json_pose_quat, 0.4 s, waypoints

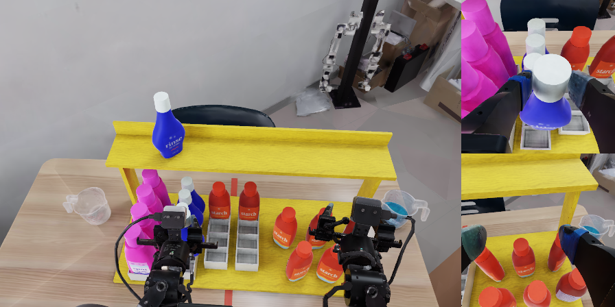R 319 -247 318, 95 -11 -30, -12 -99 1, 67. L 324 103 243, 93 0 -36, -1 -100 -1, 32. Camera -79 -25 940, 65 4 -76, 5 -100 0
{"right": {"position": [0.319, -0.247, 0.318], "rotation": [0.037, 0.803, -0.045, 0.592], "gripper": 0.067}, "left": {"position": [0.324, 0.103, 0.243], "rotation": [0.002, -0.826, 0.006, -0.564], "gripper": 0.032}}

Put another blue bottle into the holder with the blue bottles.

{"left": {"position": [0.329, 0.114, 0.232], "rotation": [0.007, -0.822, -0.013, -0.569], "gripper": 0.000}}
